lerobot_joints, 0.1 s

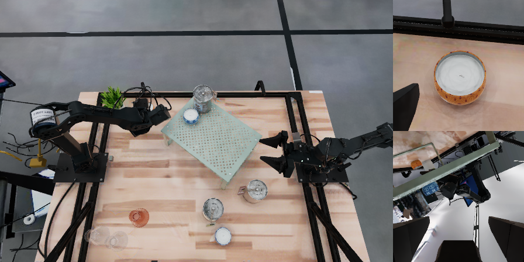R joints 17 11 4 4 27 27, 9 -213 216, 18 98 -5, -88 18 44, 80. L joints 24 93 45 -21 -46 -63, 241 230 82, 75 10 -65, 13 -99 -1, 79. Camera -255 10 934, 42 1 -91, 0 -100 0
{"right_j1.pos": 16.8, "right_j2.pos": 10.6, "right_j3.pos": 4.3, "right_j4.pos": 3.8, "right_j5.pos": 27.5, "right_j6.pos": 26.7, "right_grip.pos": 100, "left_j1.pos": 24.3, "left_j2.pos": 93.3, "left_j3.pos": 45.1, "left_j4.pos": -21.0, "left_j5.pos": -46.4, "left_j6.pos": -63.4, "left_grip.pos": 99}

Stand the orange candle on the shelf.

{"right_j1.pos": 16.8, "right_j2.pos": 10.6, "right_j3.pos": 4.3, "right_j4.pos": 3.8, "right_j5.pos": 27.5, "right_j6.pos": 26.7, "right_grip.pos": 100, "left_j1.pos": 23.4, "left_j2.pos": 95.1, "left_j3.pos": 45.3, "left_j4.pos": -22.2, "left_j5.pos": -47.3, "left_j6.pos": -67.2, "left_grip.pos": 100}
